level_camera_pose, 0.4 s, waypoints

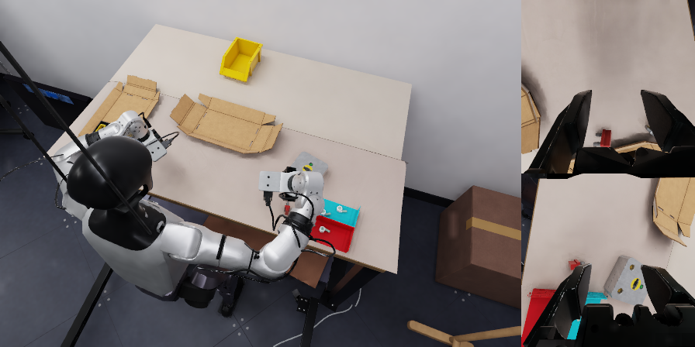R 63 802 432, -23 86 45, 8 -44 89, 54. L -335 871 580, 12 99 3, -74 11 -66, 51. Camera 937, 0 86 50, 100 0 0
R516700358477586545508456589054 L416718395512599503426511434051

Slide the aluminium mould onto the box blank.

R519704361490592539480460589053 L407720390529595509462520410052
